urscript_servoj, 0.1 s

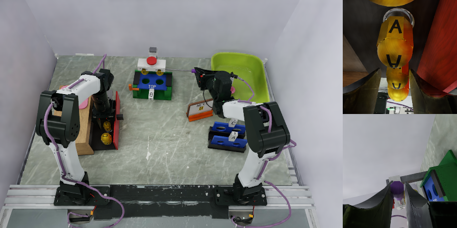R joints 15 105 52 40 2 93, 500 -149 180, 96 20 -21, -22 1 -98, 16. L joints -10 110 77 -63 0 -14, 285 249 53, -10 3 -99, 8 -100 -3, 44. Camera -178 0 946, 51 -3 -86, -1 -100 4
servoj([0.2561, 1.8344, 0.9134, 0.6952, 0.0434, 1.6317]) # right
rq_move(210) # right
servoj([-0.1742, 1.9269, 1.3487, -1.0954, -0.0072, -0.2426]) # left
rq_move(131) # left

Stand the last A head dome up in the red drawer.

servoj([0.2857, 1.8511, 0.9350, 0.6903, 0.0647, 1.6384]) # right
rq_move(229) # right
servoj([-0.1796, 1.9227, 1.4944, -1.2555, 0.0046, -0.2377]) # left
rq_move(129) # left
